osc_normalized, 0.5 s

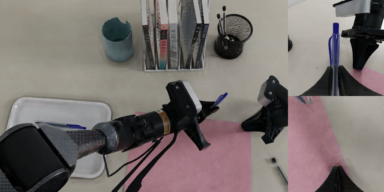R 291 -243 15, -4 69 -73, 80 -41 -43, 0. L 304 -139 98, 40 -83 -38, -90 -43 -1, 7. Camera 3 -4 853, 40 2 -92, 1 -100 -2

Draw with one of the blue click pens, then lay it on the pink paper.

[0.000, 0.000, 0.000, 0.000, 0.000, 0.000, 1.00, -0.013, 0.103, -0.046, 0.363, -0.099, 0.009, 1.00]
